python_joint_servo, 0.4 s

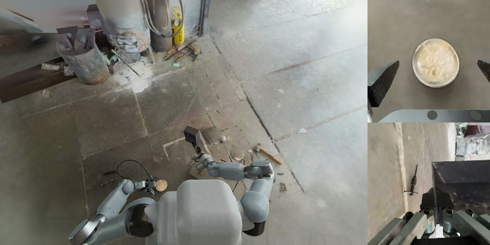R joints -21 57 -80 79 -10 -28 34, 482 -23 136, 80 47 -38, 34 16 93, 4. L joints 95 -34 -13 -91 1 -11 40, 165 246 78, 11 -61 -79, -98 -18 1, 101. Camera 60 58 1499, 41 -1 -91, -1 -100 0
right.servo_j([-0.372, 0.995, -1.402, 1.372, -0.180, -0.483, 0.601])
right.gripper.move(0.004)
left.servo_j([1.663, -0.601, -0.220, -1.594, 0.017, -0.195, 0.690])
left.gripper.move(0.101)

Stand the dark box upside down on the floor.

right.servo_j([-0.292, 1.054, -1.519, 1.336, -0.397, -0.582, 0.502])
right.gripper.move(0.000)
left.servo_j([1.661, -0.600, -0.219, -1.594, 0.017, -0.195, 0.691])
